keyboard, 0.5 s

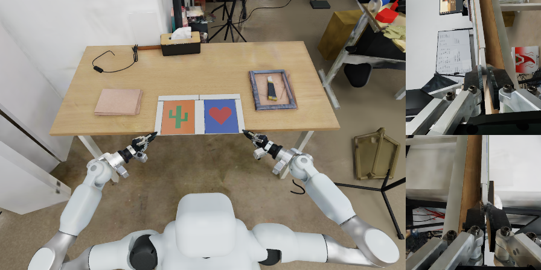R 179 881 594, -75 3 66, -2 -100 2, 5. L -236 881 585, 73 2 69, -1 100 -1, 5. Camera 886, -1 84 55, 100 2 0

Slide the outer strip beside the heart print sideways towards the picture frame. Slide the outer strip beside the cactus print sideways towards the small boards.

R> d26 s1 x5 L> a27 s1 x5
